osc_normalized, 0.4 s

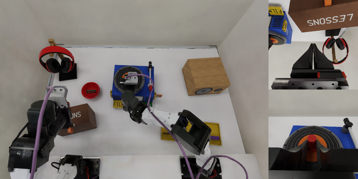R 431 58 159, 100 0 -4, 0 -100 -1, 20. L 204 300 258, 70 1 -71, -2 100 -1, 0. Camera 35 49 887, 41 -2 -91, -1 -100 2

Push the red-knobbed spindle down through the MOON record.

[0.011, 0.005, -0.033, -0.002, 0.000, 0.001, 0.24, 0.000, 0.000, 0.000, 0.000, 0.000, 0.000, 1.00]
